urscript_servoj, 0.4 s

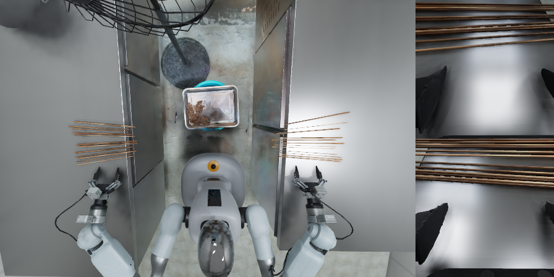R joints 1 -80 -22 132 118 -27 -31, 280 -439 805, 87 0 -50, 0 -100 0, 92. L joints 5 74 32 -118 -111 20 42, 267 526 804, 86 -2 -51, -1 -100 3, 92. Camera 530 20 1600, -14 2 -99, 0 -100 -2
servoj([0.0210, -1.3906, -0.3808, 2.2956, 2.0519, -0.4639, -0.5438]) # right
rq_move(0) # right
servoj([0.0872, 1.2959, 0.5537, -2.0513, -1.9384, 0.3538, 0.7335]) # left
rq_move(0) # left

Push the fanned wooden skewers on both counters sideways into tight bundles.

servoj([-0.0668, -1.3200, -0.3302, 2.2790, 2.1255, -0.4447, -0.4549]) # right
servoj([0.1440, 1.2409, 0.5001, -2.0560, -2.0021, 0.3543, 0.6389]) # left
